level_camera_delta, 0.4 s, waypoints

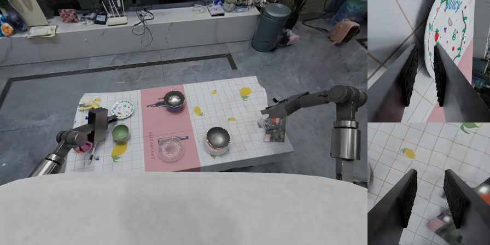R 408 718 493, -32 87 39, 85 7 53, 27. L -400 855 534, 29 65 70, 25 -76 60, 15. Base. Camera 883, 0 86 51, 100 0 0

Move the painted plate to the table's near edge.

R500500500500500500501 L499507503500500500499 B500500500
